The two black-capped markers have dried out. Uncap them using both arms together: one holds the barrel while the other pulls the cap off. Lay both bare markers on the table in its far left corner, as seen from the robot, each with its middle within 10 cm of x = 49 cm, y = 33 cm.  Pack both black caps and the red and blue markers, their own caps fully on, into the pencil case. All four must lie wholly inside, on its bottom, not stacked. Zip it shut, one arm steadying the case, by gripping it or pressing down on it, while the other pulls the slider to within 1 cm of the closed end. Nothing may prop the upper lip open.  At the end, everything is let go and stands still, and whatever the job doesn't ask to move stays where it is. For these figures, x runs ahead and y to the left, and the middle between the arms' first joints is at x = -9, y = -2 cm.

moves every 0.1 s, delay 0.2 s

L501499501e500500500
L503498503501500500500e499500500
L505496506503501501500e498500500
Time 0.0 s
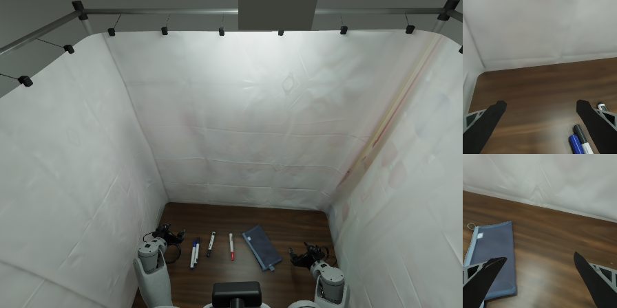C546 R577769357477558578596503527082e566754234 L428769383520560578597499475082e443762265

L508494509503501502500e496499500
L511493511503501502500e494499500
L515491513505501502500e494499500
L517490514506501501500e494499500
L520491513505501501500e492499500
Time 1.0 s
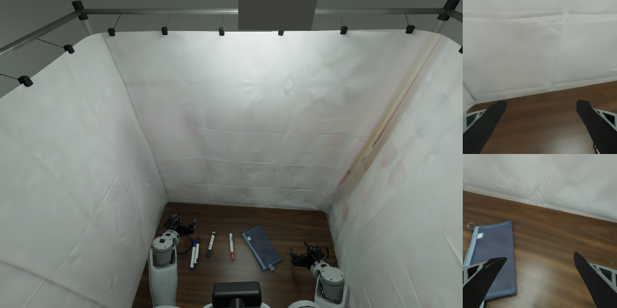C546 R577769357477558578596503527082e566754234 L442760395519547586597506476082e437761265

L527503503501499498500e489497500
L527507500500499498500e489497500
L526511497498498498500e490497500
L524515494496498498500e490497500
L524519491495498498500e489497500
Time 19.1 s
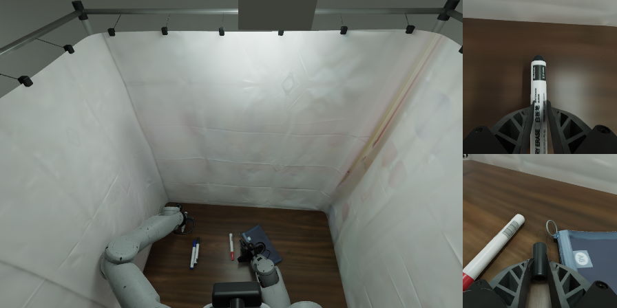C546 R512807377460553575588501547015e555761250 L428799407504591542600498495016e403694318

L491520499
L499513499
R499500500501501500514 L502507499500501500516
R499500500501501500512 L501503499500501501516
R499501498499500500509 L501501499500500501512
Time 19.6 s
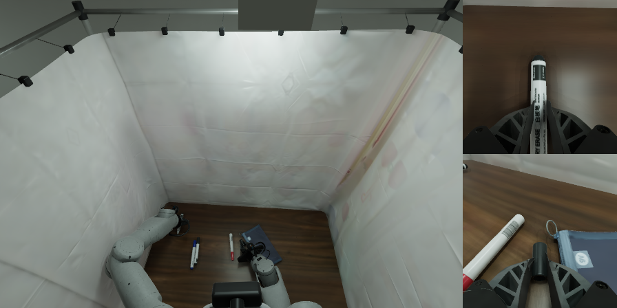C546 R512806377461553575589500546016e555761250 L421807408504591541600499493017e406698320

L502501499
L502501500
hold
hold
R502480497 L501480499
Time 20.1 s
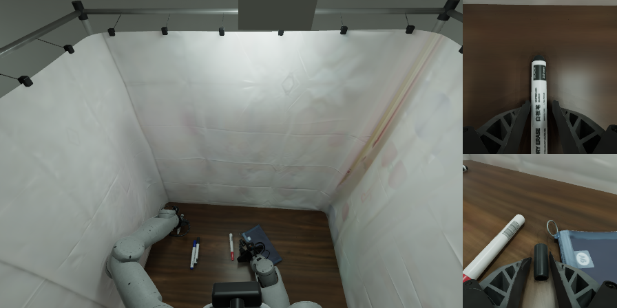C546 R511807377461553575589501546026e555761250 L421808408503591541600500492030e405698319

R503460494 L501458500
R502469497 L498465505
R501490500 L499485505
R501502499
R501502499
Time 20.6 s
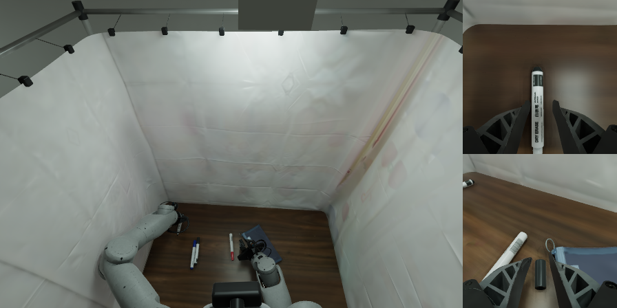C546 R512796376461553575589500546026e556761248 L422797408503591541600500492030e403693317

R501502499 L498499500
hold
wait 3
R502498499501494499510 L508500487498500500510
R504496499502488498510 L515499474496499500510
R507494502503489498506 L517498474496499500506
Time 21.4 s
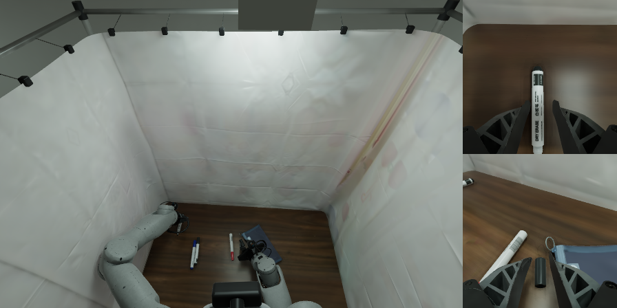C546 R512797375459553574588501548028e557760248 L422797407503591540600501492032e402692317

R506494502503489499500 L516498475496499500500
R504494500503487499500 L519498472495499500500
R506494501502489498500 L517498474496499500500
R505494501502489498500 L517498475497499500500
R505493501503487499500 L518498472496499501500
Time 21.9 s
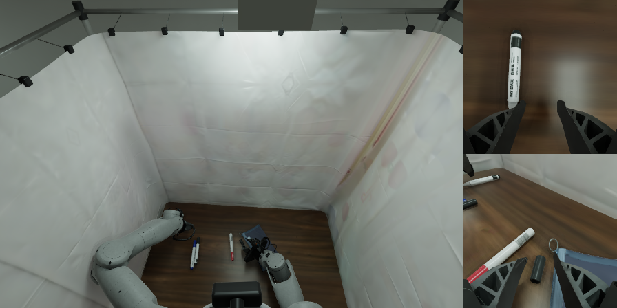C546 R514795374445552565575496566036e570759253 L430797393501594533600501495040e399690313

R506495501503489499500 L517498474496500501500
R506495501503489498500 L517498475496499500500
R504494500502487499500 L517499471495498500500
R504494501502488499500 L517499474496499500500
R504495501502488498500 L517498474496500500500
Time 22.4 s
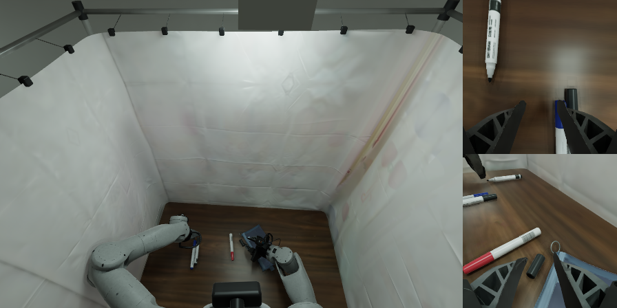C546 R517792373433551554558492581036e580757260 L439796379499597525600502497040e397688311

R503495500502487498500 L517498472496499501500
R504494501503489499500 L517499475496499501500
R503495501502491499500 L515499478497500500500
R502497500501492499500 L513499483498500500500
R501496501502493500500 L510499485498500500500
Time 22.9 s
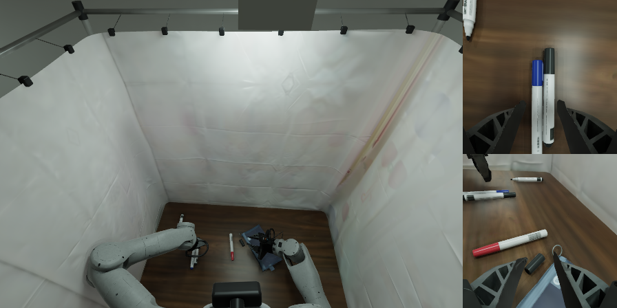C546 R519790373424552540539488591036e587754269 L447796365497598518600503499040e397688311

R501497500501494500500 L508499489498500500500
R500498500501495500500 L508499491
R500497501501497500500 L507499493499500500500
R500498500500497500500 L506499494
R499498500 L504499496
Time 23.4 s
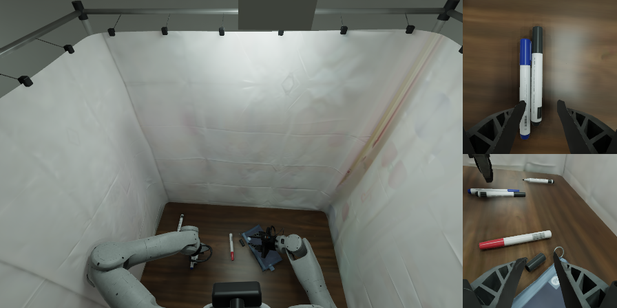C546 R520789372421552533529486594036e589752273 L451795358497599515600503500040e397687312

R500497500502494499500 L503500498
R501496498502490499500
R504495500502490499500
R503496501502492499500
R501497501501496500500
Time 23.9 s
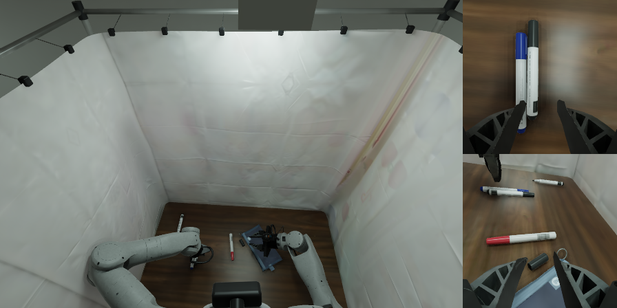C546 R521788371418552524518484597036e590751277 L452795357497599514600503500040e398687312

R499498501
hold
R498499500
R498499500
R498499500
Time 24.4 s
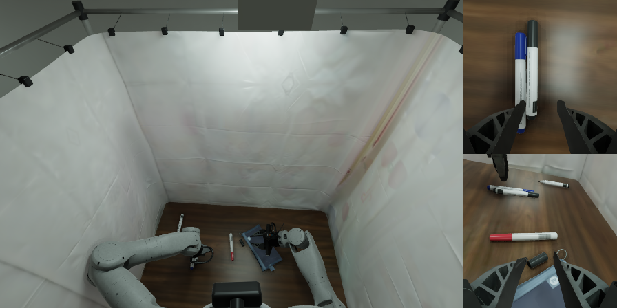C546 R522788372417552521513483598036e591750280 L453795357497599514600503500040e398688312

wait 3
L500511506499500499495
L500523511499501498495
L499524508499501498500
L499521503
L499515501
L500510499
L504505498
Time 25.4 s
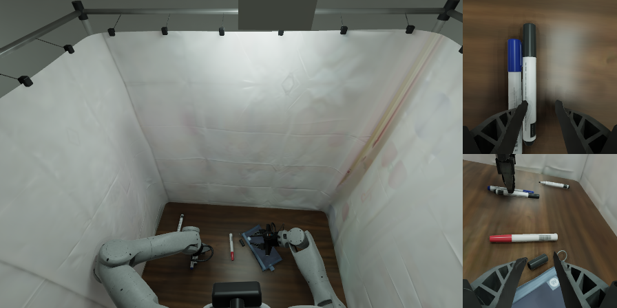C546 R521787372417552521513483598036e591750280 L453804361500599514600500499036e401691315

L509502498
L512500498
L513500499
L499494499
L486488500
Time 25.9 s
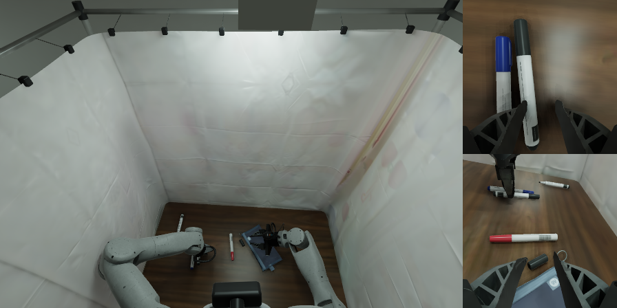C546 R521787372417552521513483598036e591750280 L456806361500599514600500499036e402692317

L486490502
L494496501
hold
hold
hold
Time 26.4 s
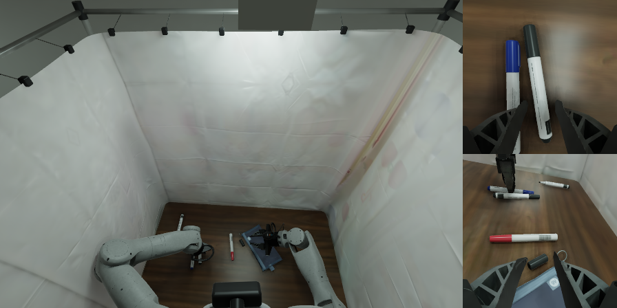C546 R521787372417552521513483598036e591750280 L453802361500599513600500499036e401691315

L500498499500495499493
L502496499500489499493
L502502500500490500500
L502510500500493500500
L501516499500496500500
L501517499
L501513499
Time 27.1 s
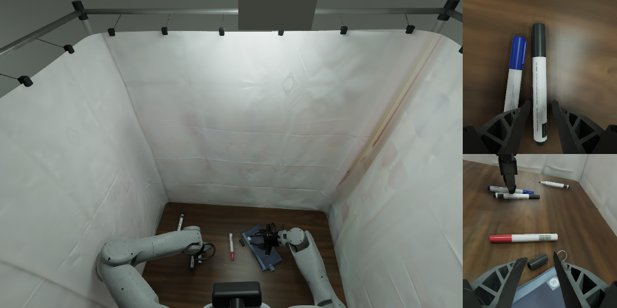C546 R521787372417552521513483598036e591750280 L454804362498599514599500513029e401692316

L500509499
L500504500500500500471
L500502499500500500471
L501501499500500500485
L501501499500500500486
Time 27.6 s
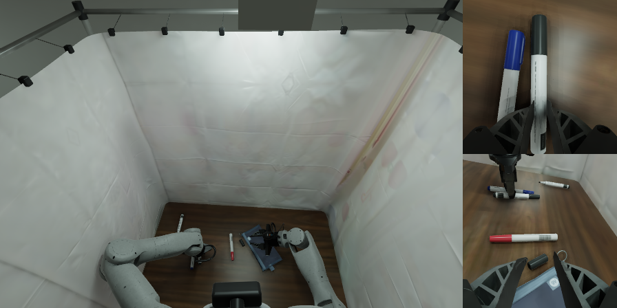C546 R521787372417552521513483598036e591750280 L454808362498599514599500514016e403694317

L501501499499500500486
L503484500499504500490
L506466501500507500490
L510469507502512500490
L514483510501516500490
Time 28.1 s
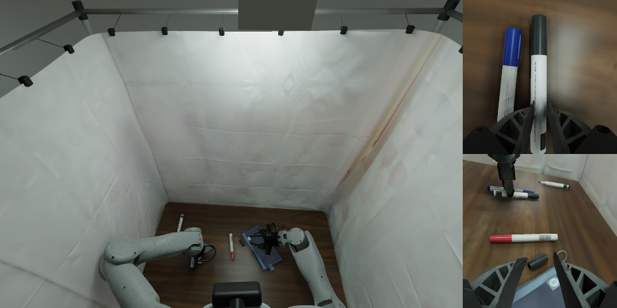C546 R521787372417552521513483598036e591750280 L455805361499599512600500510015e403693317

L515493508500518500490
L515495508501518500490
L515497507501518500490
L515498507500518500490
L515498507500518500490
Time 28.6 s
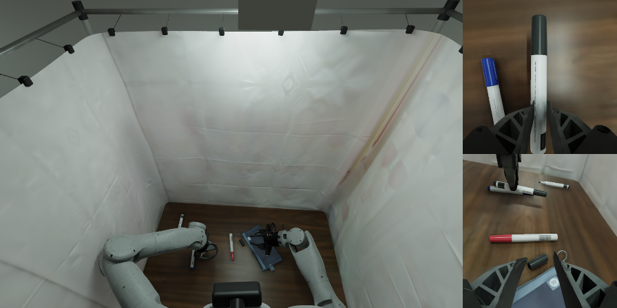C546 R521787372417552521513483598036e591750280 L461798364503599513598500479015e404689319

L515497508501518500490
L515497507501518500490
L515497507500518500490
L516497508500518500490
L516497509501518500490
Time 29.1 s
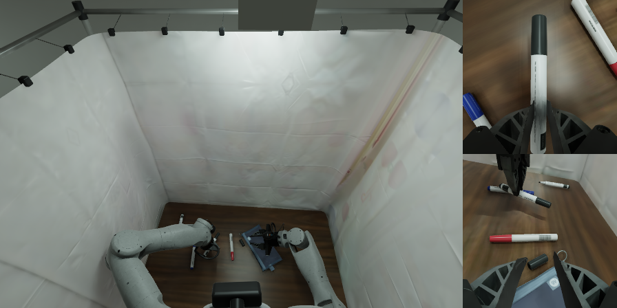C546 R521787372417552521513483598036e591750280 L469798366507599511585500447015e409688323

L516497508501518500490e518488511
L516497507500518500490e521485512
L514496509501518501490
L514497508501518500490
L514498507501518500490
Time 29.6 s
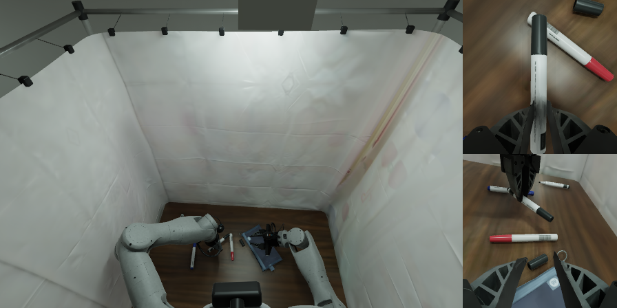C546 R521787372417552521513483598036e591750280 L477797369511599508562499422015e417684328

L514498508501518500490e526485510
L515497507500518500490e528484510
L513496509501518502490
L514497509501518501490
L515498507501518500490
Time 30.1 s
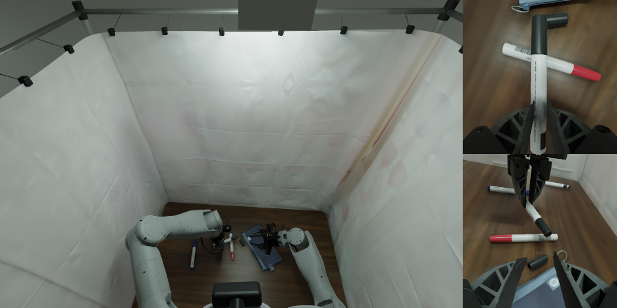C546 R521787372417552521513483598036e591750280 L485796371514599504533499405015e427680332

L513498507501516501490
L511498506501514501490
L509498506501512500490
L504499504500506500490
L504499504500504500490
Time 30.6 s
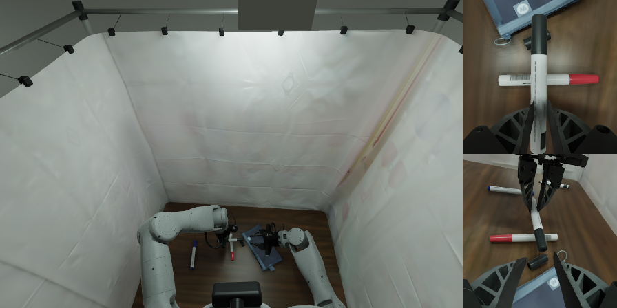C546 R521787372417552521513483598036e591750280 L492796374514599500503500400015e437678335

L505499503500506500490
L506499502501507500490
L506499503501507500490
L505499503500507501490
L504499503500504501490
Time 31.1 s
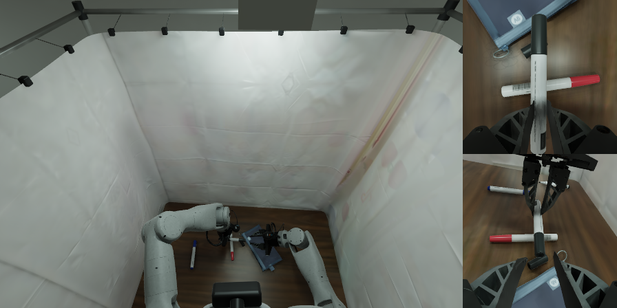C546 R521787372417552521513483598036e591750280 L494796375514599499492500400015e440678335

L502499502
hold
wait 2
R490507502500500500495
R480514505500501500495
R477516504
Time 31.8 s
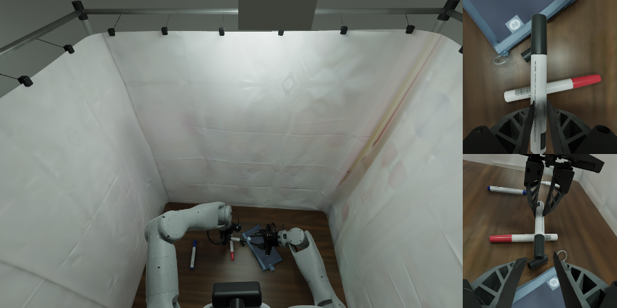C546 R521788372417552521513482598035e590750281 L495795376514599498487500401015e443678336

R482514504
R486511504
R493506502
R498502501500500500469
R501501501500500500469
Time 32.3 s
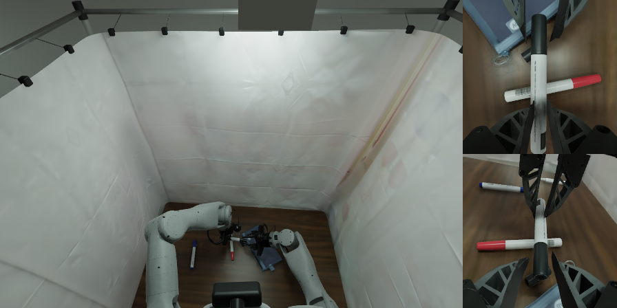C546 R512794374417552521514483597032e585753283 L495795376514599498487500401015e443678336

R500500500500500500483
R500500500500500500486
R500500500500500500486
R500500500500500500486
R505500499 L496500501
R508500498 L492500501
R510501498 L488500502
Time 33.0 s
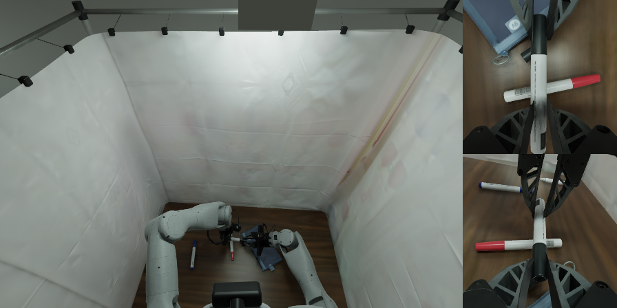C546 R512795374417552521514483597016e584753283 L495795376514599498487500401015e443678336

R509501500 L488501504
R510502500 L486502504
R508501500 L490500503
R506500499 L493499501
R506500499 L493499501
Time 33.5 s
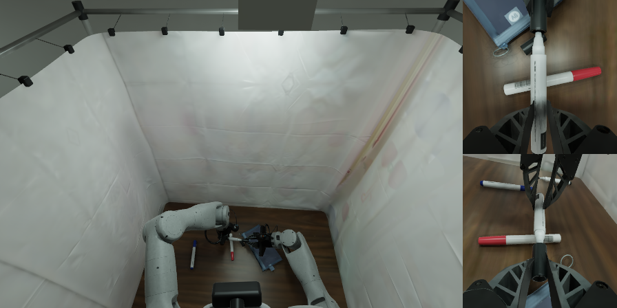C546 R515795374417552521514482597015e586752282 L492796376514599498486500401015e441678335

R506501499 L493500501
R505501499 L494500501
R503500499 L497500500
R502500500
hold
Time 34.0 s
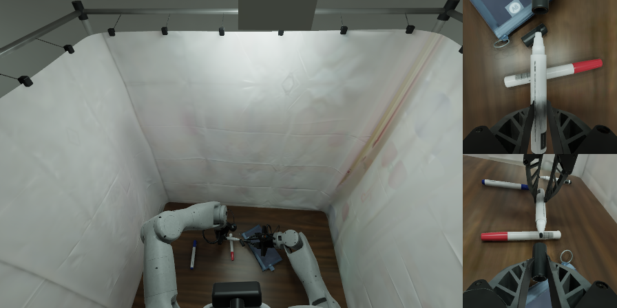C546 R517795373417552521514483597015e587752282 L490796377514599498487500401015e439677335

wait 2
R506500500 L484498504500494500490
R511500499 L470496508500488500490
R508500499 L478497506500491500490
R502501499 L485499505500489500490
L483501506500483500490
L478502509500480499490
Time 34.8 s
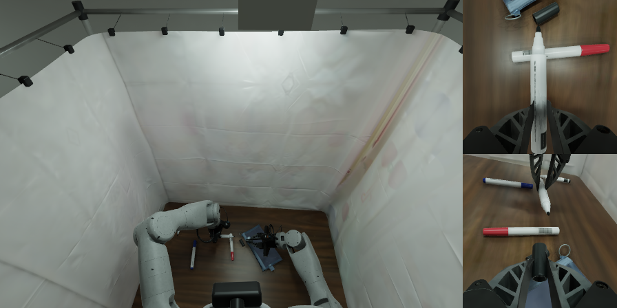C546 R520794373417552521514483597016e588751281 L481795379513599500499500400015e434677334

L479503507500481499490
R499501498499507500490 L479503508500481500490
R498503497498515501490 L480502507499481500490
R498505493497517502490 L479502508500481499490
R497505493497517502490 L478502509500480499490
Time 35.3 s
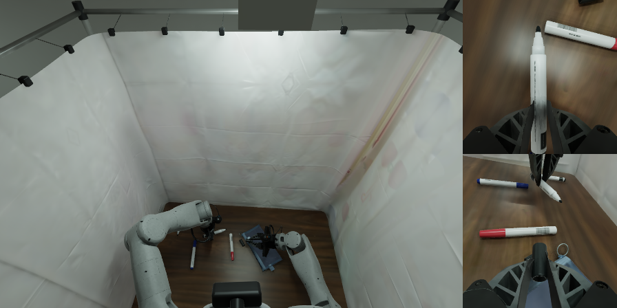C546 R520795373419552527522483596016e588752278 L470795383512599504534500406015e426679331

R497504494497517502490 L478503508499480500490
R497504494497517503490 L479503508500481500490
R498504494497517502490 L479503508500481500490
R498504494497517502490 L479503508500480499490e494501497
R497503494498517502490 L479502508500481499490e497500498
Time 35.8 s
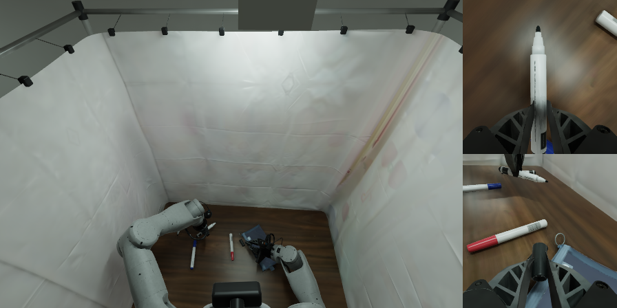C546 R519797371430551549552490585016e583755262 L459796388510599509565500424015e420682329

R498504494497517502490 L476502508500481501490
R497504494497517502490 L477501509500481501490
R498504495498518502490 L479503508499481500490
R497507494497517503490 L479503509500481500490
R496509493497517503490 L478503508500481500490e500501500
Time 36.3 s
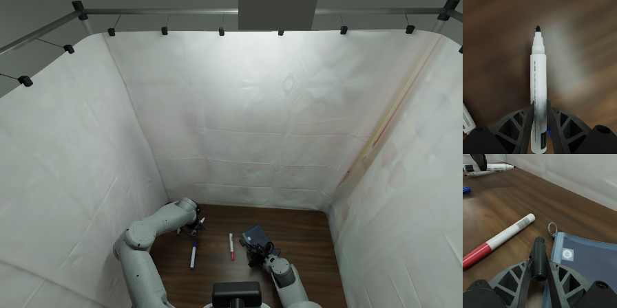C546 R519799369447552567577495564016e572757248 L447797393506599512587500452016e417683327

R497513495498512502490 L477505507500480499490e502501501
R496518495498506501490 L475505510500481501490
R500515498 L477515509500486501490
R498509499 L481526507499492500490
R499504500 L486527503499495500490
